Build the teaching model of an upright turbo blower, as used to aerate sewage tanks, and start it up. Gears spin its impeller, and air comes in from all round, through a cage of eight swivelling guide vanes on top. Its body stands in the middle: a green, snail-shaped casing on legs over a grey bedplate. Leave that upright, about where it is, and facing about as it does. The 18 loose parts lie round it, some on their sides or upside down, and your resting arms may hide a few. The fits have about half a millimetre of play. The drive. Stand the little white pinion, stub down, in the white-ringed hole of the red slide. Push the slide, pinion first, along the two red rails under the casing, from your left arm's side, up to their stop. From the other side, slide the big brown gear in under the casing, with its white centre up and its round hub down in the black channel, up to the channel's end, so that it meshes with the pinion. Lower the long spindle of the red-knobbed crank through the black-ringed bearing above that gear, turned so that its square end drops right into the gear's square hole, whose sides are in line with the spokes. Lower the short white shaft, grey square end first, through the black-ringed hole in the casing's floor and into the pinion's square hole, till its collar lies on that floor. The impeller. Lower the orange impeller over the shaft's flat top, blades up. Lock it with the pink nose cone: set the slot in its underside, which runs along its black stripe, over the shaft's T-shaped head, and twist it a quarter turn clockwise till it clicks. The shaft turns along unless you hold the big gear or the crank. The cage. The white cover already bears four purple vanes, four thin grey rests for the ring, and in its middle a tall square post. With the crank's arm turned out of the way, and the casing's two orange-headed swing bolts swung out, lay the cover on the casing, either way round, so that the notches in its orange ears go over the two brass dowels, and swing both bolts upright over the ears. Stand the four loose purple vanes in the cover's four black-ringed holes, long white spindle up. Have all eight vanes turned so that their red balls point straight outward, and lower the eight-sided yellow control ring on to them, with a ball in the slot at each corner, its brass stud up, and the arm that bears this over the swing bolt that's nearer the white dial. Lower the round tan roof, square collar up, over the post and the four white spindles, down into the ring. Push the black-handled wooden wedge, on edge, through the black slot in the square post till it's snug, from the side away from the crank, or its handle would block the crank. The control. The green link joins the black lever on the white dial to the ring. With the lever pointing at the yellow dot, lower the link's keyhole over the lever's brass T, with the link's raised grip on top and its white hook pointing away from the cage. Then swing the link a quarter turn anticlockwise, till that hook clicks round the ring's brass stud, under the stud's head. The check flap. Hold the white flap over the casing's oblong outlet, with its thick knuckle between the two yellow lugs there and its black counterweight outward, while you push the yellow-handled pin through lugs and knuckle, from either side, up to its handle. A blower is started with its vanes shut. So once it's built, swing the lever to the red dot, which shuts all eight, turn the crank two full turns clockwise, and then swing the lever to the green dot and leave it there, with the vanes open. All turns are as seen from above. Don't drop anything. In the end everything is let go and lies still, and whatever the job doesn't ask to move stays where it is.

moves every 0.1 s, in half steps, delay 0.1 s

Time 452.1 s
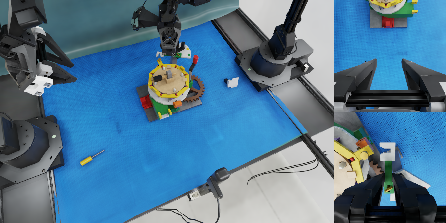C563 R506631379500600503505497600009 L450589318552582524536504407037

R494494493499488504491
R495496497
R495494495
R495496497
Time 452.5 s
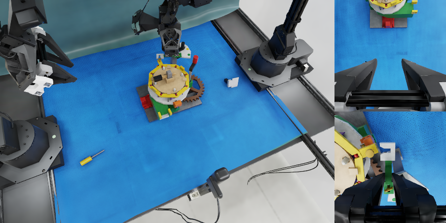C563 R506631378500600503496497600009 L450589318552582524536504407037

R495494497
R495496497
R495496497
R495496497
R495496497
R495496497
R495496497
R495496497
R496496499
R496496499
R498496499
R498496499
R499496496500488506491
R498496492499476511491
R499496490497468513491
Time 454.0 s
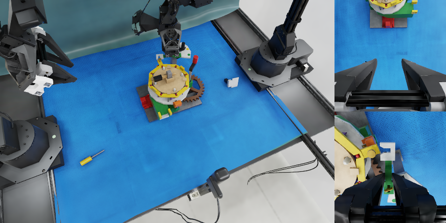C563 R506631378498600503492497600009 L450589318552582524536504407037

R499496490497466513491
R500496492498476509491
R500498492499488504491
R500496492499494502491
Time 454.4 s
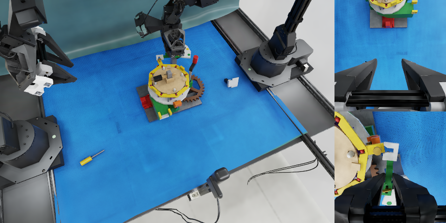C563 R505631377492600502478496597010 L450589318552582524536504407037

R500496492
R500498492
R500498492
R500496492
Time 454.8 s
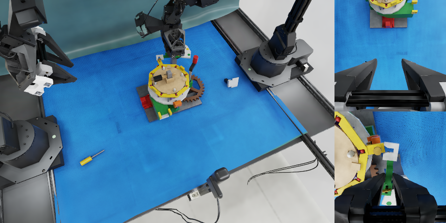C563 R505631377492600502477496597010 L450589318552582524536504407037

R500496492
R500498492
R500498492
R500498492
R500498494
R500498494
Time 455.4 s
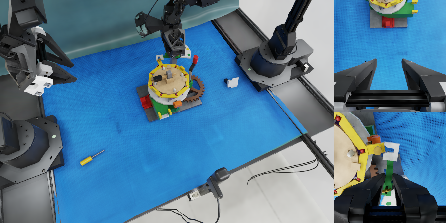C563 R505631377492600502476496597010 L450589318552582524536504407037

R500496494
R500496494
R500496494
R500498494
R500498494
R500498494
R500498494
R498496501497510513490
R498496507496520524490
R497496503495506520490
R498496499496486509490
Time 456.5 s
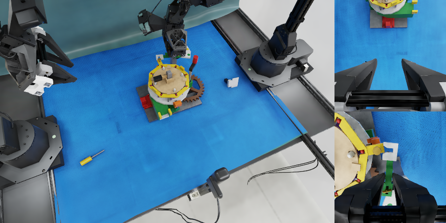C563 R505631377484599501479496598010 L450589318552582524536504407037

R499498496499472502491
R500498494501466502490
R501498498500478500490
R502498499500492500490
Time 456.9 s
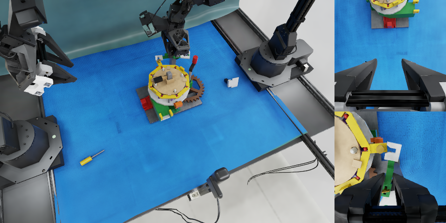C563 R504630376481598497465496594011 L450589318552582524536504407037

R505498503
R505498503
R505498503
R503498503
R503498503
R503498503
R503498503
R503498503
R501498504
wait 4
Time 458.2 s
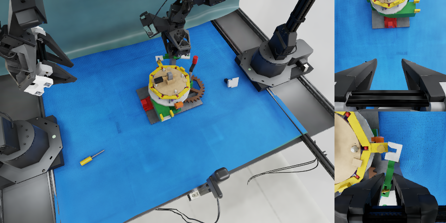C563 R505630375481598496463496593011 L450589318552582524536504407037

hold
R499498502500506506490
R497498505497512511490
R495498505496516516490
R492500510495522518490
R493500506495504514491
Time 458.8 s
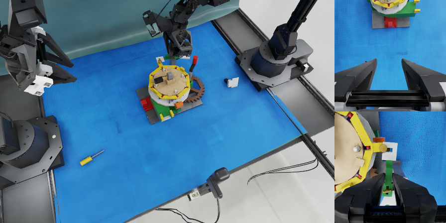C563 R505630375476597496466496594009 L450589318552582524536504407037

R495500504498486507491
R494500500497474505491
R494502500499472502491
R493500504499484502491
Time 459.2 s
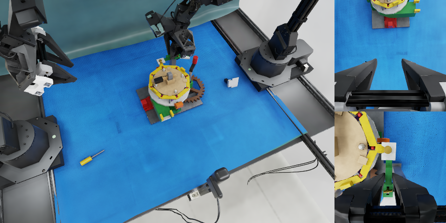C563 R506630374474596492455495589009 L450589318552582524536504407037

R493500506
R493500506
R491500507
R491500507
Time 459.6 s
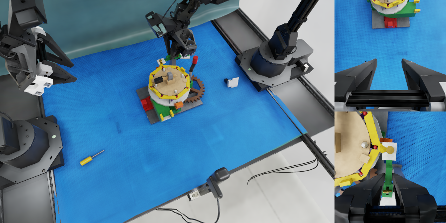C563 R506630373474596490451496587009 L450589318552582524536504407037

R491500507
R493500506
R493500506
R493500504
R493500504
R493500504
R495500504
R495500504
R495502504
R497502503
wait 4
R500502500
R500500500498502501514
R502500499500502500512
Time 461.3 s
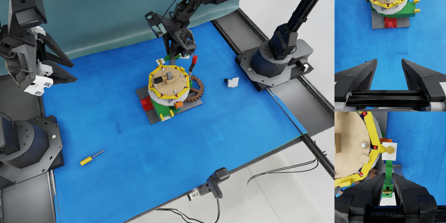C563 R505630374473596490451495587010 L450589318552582524536504407037

R502500499500502500509
R507504496
R509504495
R507502496
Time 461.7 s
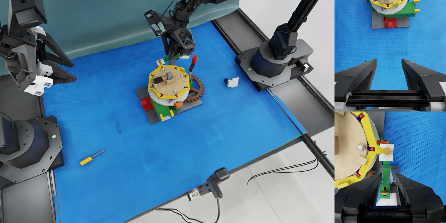C563 R504629374472595490451494587019 L450589318552582524536504407037

R507502494
R505504496
R503504497
R503504497
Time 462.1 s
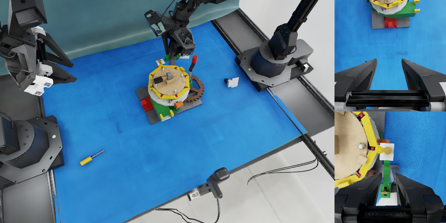C563 R504630374473596490452495587019 L450589318552582524536504407037

R503504497
R504504499
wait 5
R507476502 L505514480489500507500
R513452503 L513526463480498512500
R518432505 L516546452476498517500
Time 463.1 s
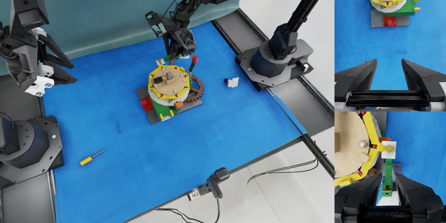C563 R506629374474596490451496587019 L450591317550584522538501407037

R512420507500500508500 L517558450476498517500
R511418509501500510500 L516566452476498519500
R517418510502500514500 L507576450479496520500
R524418512502500514500 L503578449481496522500
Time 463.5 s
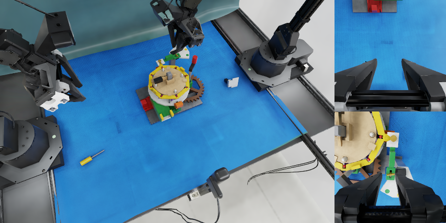C563 R510619374473596490450495587019 L453600309541590510540492409037

R528416513502500516500 L499580451481496522500
R520444511503500510500 L497554468487498514500
R527450513503502510508 L491554467490496515500
R535448515503502510508 L487562462490494517500
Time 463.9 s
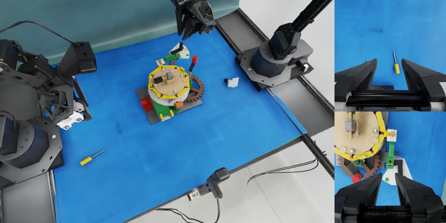C563 R514607375466594491450491586021 L454611302531595502544487411037

R544438515504502514505 L485576452487496522500
R530458512503502510500 L489552468492498515500
R535462513503502510507 L481552470492496515500
R544460515503502510507 L474560466493494519500
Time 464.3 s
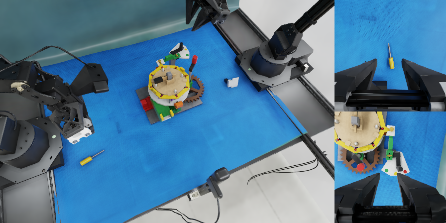C563 R521598376460591492451486586028 L453621296522598497548486413037

R554450516504502514505 L469572457492494523500
R537468513502502508500 L477552469494498516500
R539474514505502509506 L471550471496498516500
R550476515505502509506 L465558470497494518500
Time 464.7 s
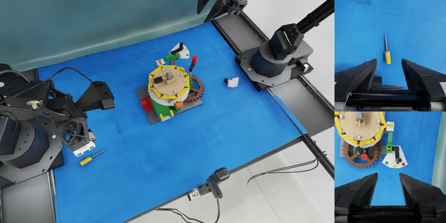C563 R529590377454588493452482586034 L450630291512599493552488416037

R558472515503502512500 L459564466495494520500
R541480512503502510500 L468548474496496516500
R532496512502502508500 L470542481499498513500
R528508511504502505500 L471540485501498510500
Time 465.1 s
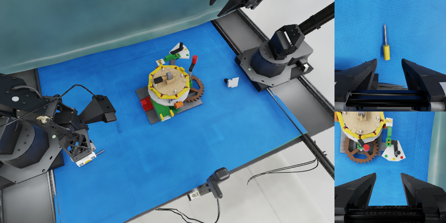C563 R538586379447585494453477585039 L445639286503600491556491418037

R526512512 L472538487501498510500
R519512509503502503500 L474532488500500508500
R515510508 L475526492500500506500
R510508508501502504500 L479522493500498506500
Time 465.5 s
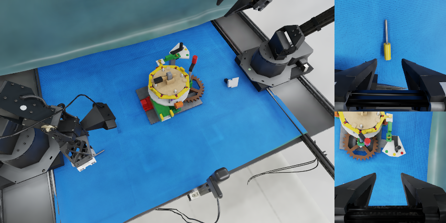C563 R543586380444583495454474585039 L443645285499600492557494418037

R508510506 L479520493500498506500
R506510507 L479518493500500506500
R506510507502502499500 L479518493
R506508507 L481518493500500506500
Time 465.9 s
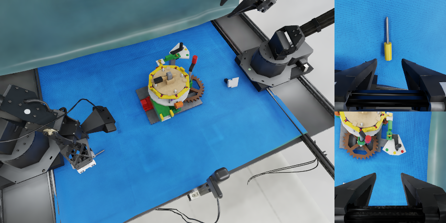C563 R545587380442581495455473585039 L441648284497600491558495419037

R502510508 L484512494
R497508505 L484508496
R495508505 L487504499
R493506506 L487502499
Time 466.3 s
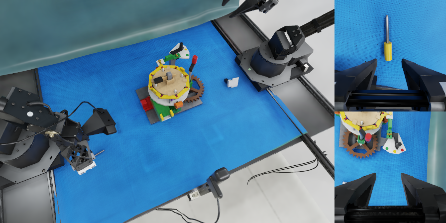C563 R547587380442581495455473585039 L441650283495599491559496419037

R493506506 L487502499
R493506506 L487502499
R495506504 L491502498
R496502501 L493500498
hold
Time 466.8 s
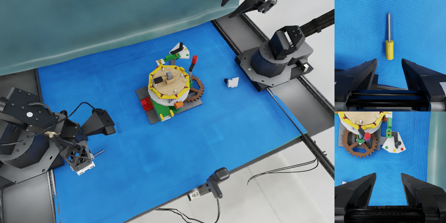C563 R546588381442582496456473586039 L439650283494599491559496419037

hold
hold
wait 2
L498524499
L499546496502498499500
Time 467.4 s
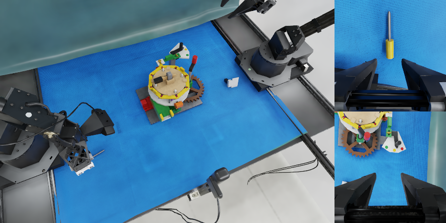C563 R546588381443582496456473585039 L439650283494599491559496419037

L497540497
L497536497
L498538499
L498530499
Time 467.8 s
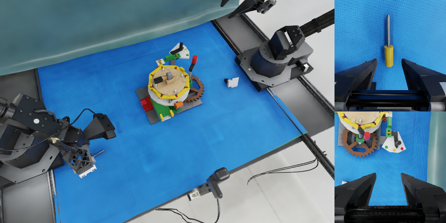C563 R546588381443582496456473585039 L439657282495600492559497420037

L498518501
L498512501
L498508501
L498504501
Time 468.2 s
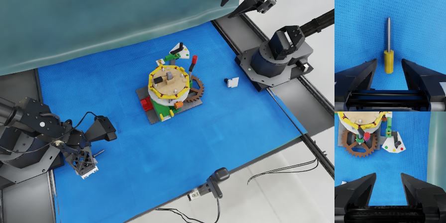C563 R546588381443582496456473585039 L439660282495600492560497420037

L498504501
hold
hold
hold
